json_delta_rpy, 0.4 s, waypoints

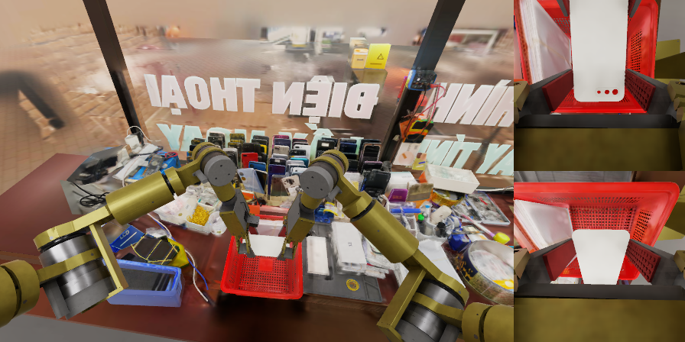R 493 -78 155, 6 24 -97, -99 11 -3, 70. L 503 10 152, -2 -30 -95, -99 11 -1, 70. Base. Camera 60 1 809, 77 0 -63, 0 -100 1

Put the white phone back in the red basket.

{"right": {"position": {"x": -0.3, "y": 0.0, "z": -0.4}, "rotation": {"roll": 0.1, "pitch": 0.2, "yaw": 0.1}, "grip": 0.99}, "left": {"position": {"x": 0.9, "y": -0.3, "z": -0.9}, "rotation": {"roll": 0.2, "pitch": 0.3, "yaw": 0.2}, "grip": 0.70}, "base": {"forward": -0.1, "left": -0.1, "turn_left": 0.0}}
